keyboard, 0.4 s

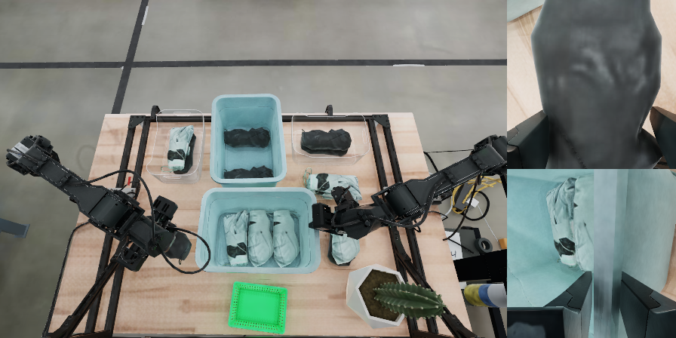R 155 760 173, -68 73 3, 73 68 -2, 16. L -267 782 145, 14 99 -6, -45 1 -89, 62. Camera 934, -1 91 41, 100 1 0

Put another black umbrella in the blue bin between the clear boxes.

R> x16 L> d3 r20 w11 q1 x41
